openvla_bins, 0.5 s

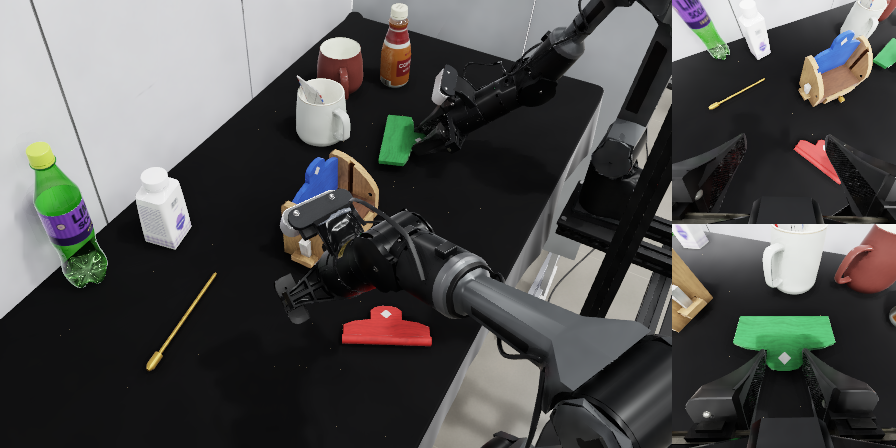R 152 -153 1202, -75 35 55, 17 -70 69, 43. L -16 70 830, -33 21 92, 83 -39 39, 99. Camera 787, 0 -70 -72

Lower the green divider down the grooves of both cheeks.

117 104 107 159 116 116 0 128 128 128 128 128 128 255
